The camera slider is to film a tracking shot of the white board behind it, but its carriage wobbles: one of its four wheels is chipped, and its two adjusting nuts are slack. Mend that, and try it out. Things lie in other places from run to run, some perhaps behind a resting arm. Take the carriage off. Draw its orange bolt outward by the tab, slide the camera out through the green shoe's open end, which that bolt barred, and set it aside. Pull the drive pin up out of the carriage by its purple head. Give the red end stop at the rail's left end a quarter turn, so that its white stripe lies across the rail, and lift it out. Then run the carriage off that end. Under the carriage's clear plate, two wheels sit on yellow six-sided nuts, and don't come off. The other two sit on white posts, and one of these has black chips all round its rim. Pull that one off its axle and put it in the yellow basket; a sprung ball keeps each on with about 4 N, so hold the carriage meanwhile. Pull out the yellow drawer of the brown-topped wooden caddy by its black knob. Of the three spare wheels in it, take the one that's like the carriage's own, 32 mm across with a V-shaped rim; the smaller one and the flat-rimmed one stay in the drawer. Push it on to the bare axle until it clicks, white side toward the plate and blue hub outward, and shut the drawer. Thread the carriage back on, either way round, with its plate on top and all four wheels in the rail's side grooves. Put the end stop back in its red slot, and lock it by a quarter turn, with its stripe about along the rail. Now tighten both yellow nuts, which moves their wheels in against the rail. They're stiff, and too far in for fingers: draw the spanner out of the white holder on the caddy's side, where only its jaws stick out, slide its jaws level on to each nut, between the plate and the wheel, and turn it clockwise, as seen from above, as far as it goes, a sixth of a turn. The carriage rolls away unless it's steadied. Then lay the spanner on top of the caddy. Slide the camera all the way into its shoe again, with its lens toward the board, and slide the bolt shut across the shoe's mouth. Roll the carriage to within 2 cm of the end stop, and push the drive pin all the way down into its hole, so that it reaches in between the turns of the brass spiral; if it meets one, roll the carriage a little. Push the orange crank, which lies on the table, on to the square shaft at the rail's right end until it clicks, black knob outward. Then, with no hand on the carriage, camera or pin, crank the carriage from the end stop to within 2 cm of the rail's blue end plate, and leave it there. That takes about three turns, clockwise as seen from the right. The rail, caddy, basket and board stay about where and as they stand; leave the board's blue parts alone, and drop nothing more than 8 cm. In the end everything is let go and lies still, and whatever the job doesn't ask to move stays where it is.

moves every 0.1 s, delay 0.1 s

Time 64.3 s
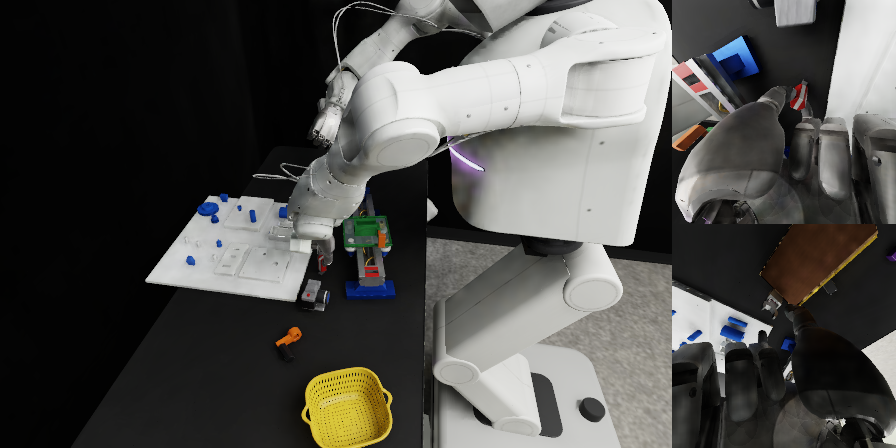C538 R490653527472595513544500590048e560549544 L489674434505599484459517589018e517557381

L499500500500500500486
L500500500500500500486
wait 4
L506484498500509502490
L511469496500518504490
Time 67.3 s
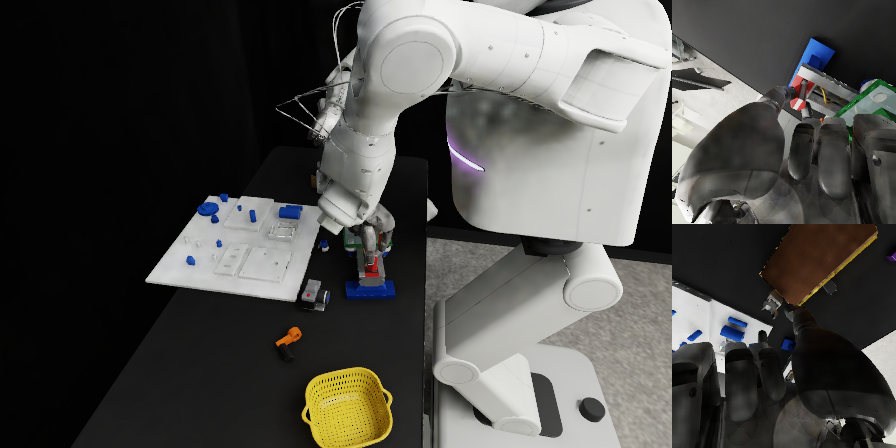C538 R490653527472595513544500590048e560549544 L519657417490599486539517591018e518532380

hold
L500503501500500501490
L500507501
L500506501
L500504501499501500490e499501510
L499502501e499499510
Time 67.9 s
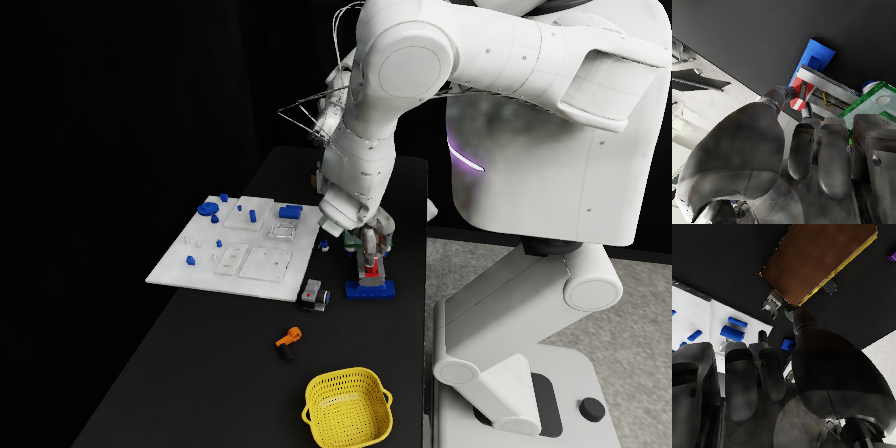C538 R490653527472595513544500590048e560549544 L519659417489598485540518590018e518533381

hold
L500501500500492501490
L500501500500485501490
L499501500500480501490
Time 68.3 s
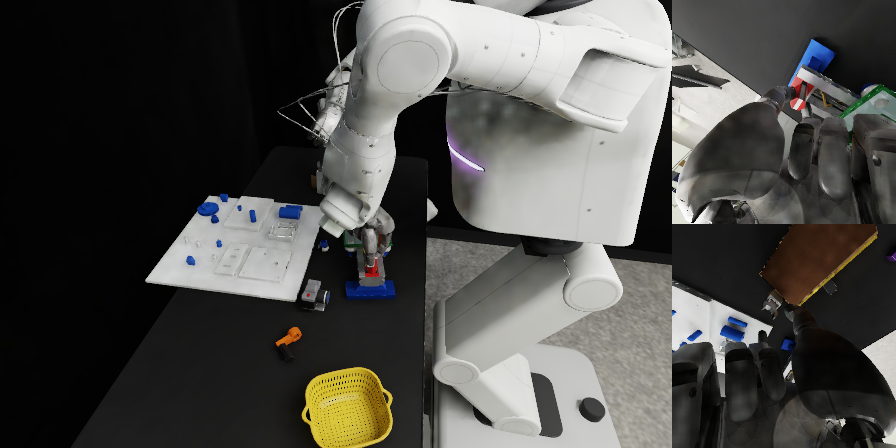C538 R490653527472595513544500590048e560549544 L519659417491598484530518594018e518532380

L500501500500476501490
L499501500500470501490
L499501500500465501490
L499501500500464501490
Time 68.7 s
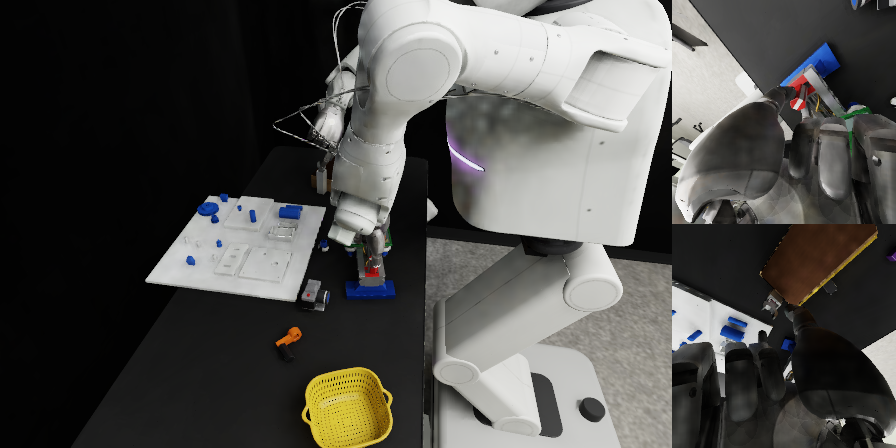C538 R490653527472595513544500590048e560549544 L519659417498598481487518597018e519533374

L499501500499464501490
L498501500499463501490
L498501500500463501490
L498501500500465501490
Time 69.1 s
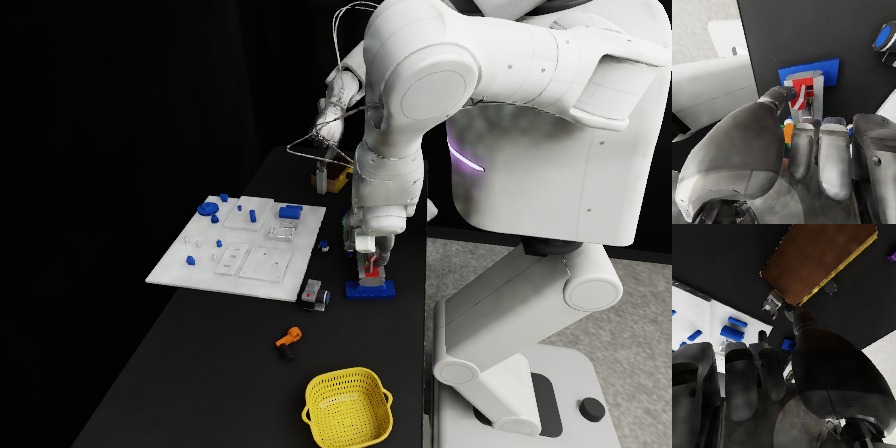C538 R490653527472595513544500590048e560549544 L519659417508598482437519575018e520535366

L498501500499466501490
L498501500499474501490
L498501500500481501490
L499501500500490501490
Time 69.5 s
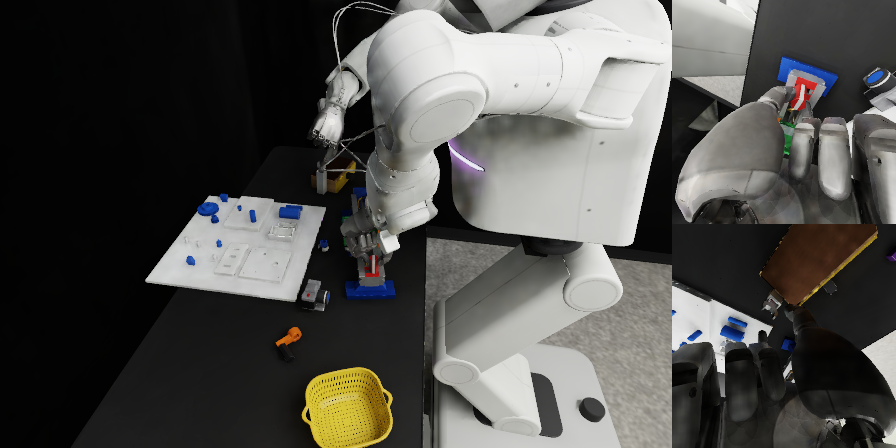C538 R490653527472595513544500590048e560549544 L519659417514598485414519547018e521539362

hold
hold
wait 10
L496500499503499501490
L494500499505497503490
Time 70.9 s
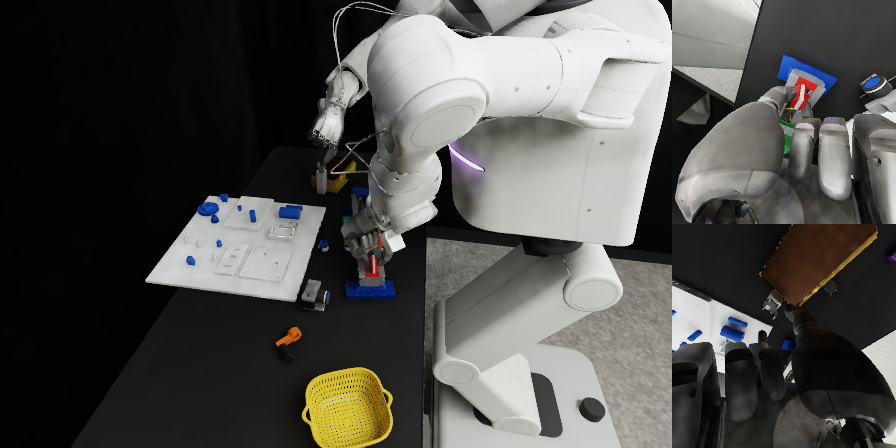C538 R490653527472595513544500590048e560549544 L519659417514598487411519542018e522540361

L496500499503498502490
hold
hold
hold
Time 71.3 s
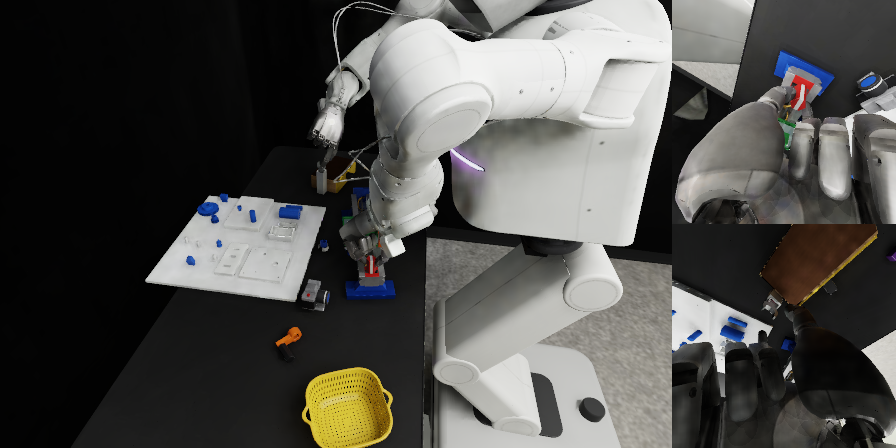C538 R490653527472595513544500590048e560549544 L517659417512599490410515541018e522540359

L500500500500500500522
L500500500500500500522
L500500500500500500515
hold
hold
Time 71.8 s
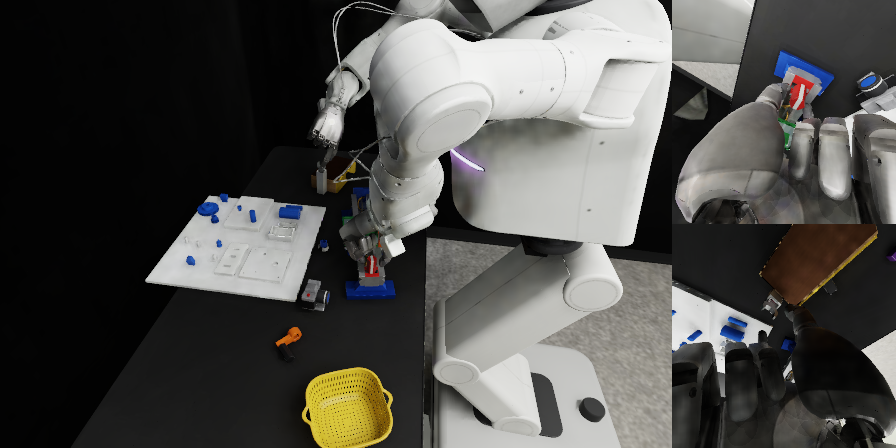C538 R490653527472595513544500590048e560549544 L517659417512599490410515541034e523539359

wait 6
L500488500
L500475500
L487478516502514502500
L475485533504528504500
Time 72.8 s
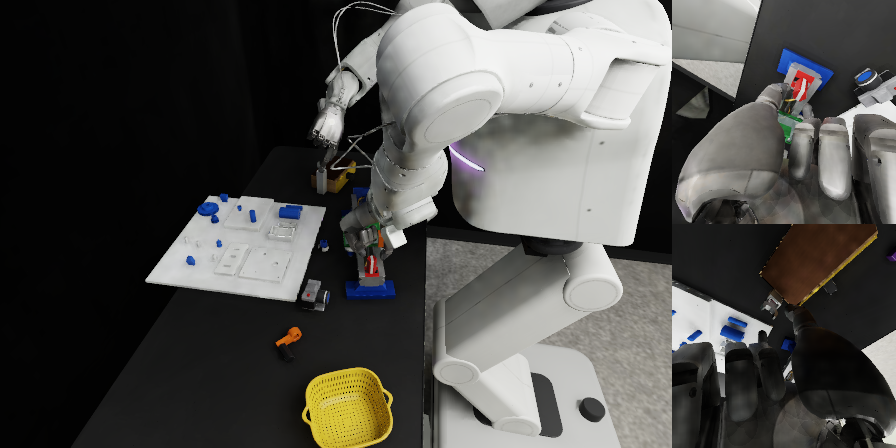C538 R490653527472595513544500590048e560549544 L516652418511599491412514545034e523536359

L469499543503529503510
L466511548502528501510
L469519550500526500509
L469522549499523499506
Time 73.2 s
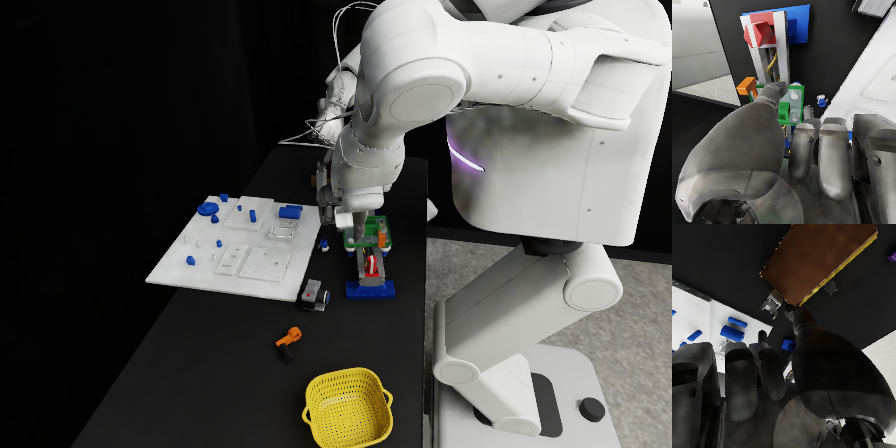C538 R490653527472595513544500590048e560549544 L500654440504600491441509580045e518539375

L474526544499520498500
L478528539498517497500
L487526526498512497500
L495524515499508497500
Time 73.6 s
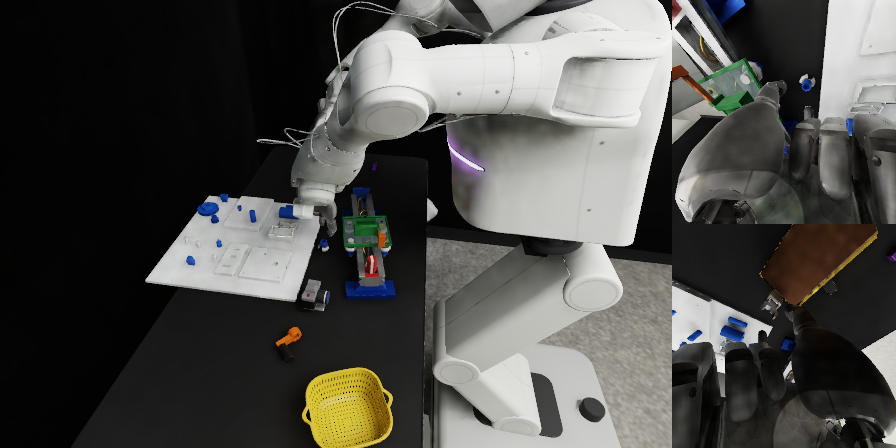C538 R490653527472595513544500590048e560549544 L490664455504599489462512592047e516551392

L499513507499504499500
L503503503
hold
hold
